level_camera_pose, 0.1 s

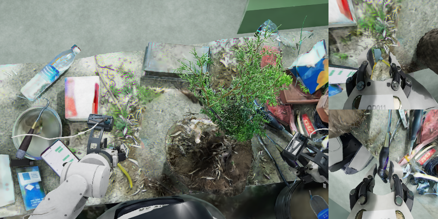R 367 1150 124, -43 89 17, 60 14 79, 32. L -146 1190 181, 17 87 46, 98 -13 -12, 42. Camera 1257, 0 97 24, 100 0 0
R592788281457589517560514579032 L463797295517587546598487488042

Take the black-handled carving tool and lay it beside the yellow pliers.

R586778286442577526566525571000 L465788304531586541595472485042
